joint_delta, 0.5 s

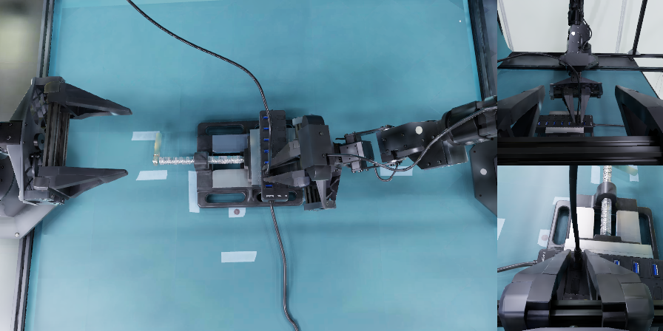R joints -3 13 46 -15 -27 7, 1 -17 73, -7 84 -54, 100 10 2, 12. L joints 0 -53 69 0 -14 -1, -1 177 296, 0 -100 -4, -100 0 2, 70. Camera -149 -3 799, 22 4 -98, -1 -100 -4

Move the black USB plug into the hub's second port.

R495443528474527524518
